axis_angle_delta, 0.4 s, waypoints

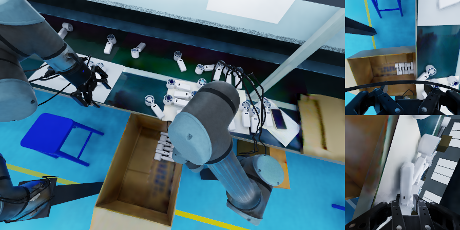R 353 -290 42, 85 -38 -38, 47 20 86, 34. L 340 120 292, -10 -24 -97, 91 -41 1, 87. Camera 19 -95 769, 41 -11 -90, -12 -99 6

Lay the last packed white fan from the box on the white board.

right position: -1.3 2.4 4.7; rotation: 0.28 0.90 -0.33 0.1; gripper: 7.4
left position: 0.0 0.0 0.0; gripper: 8.8
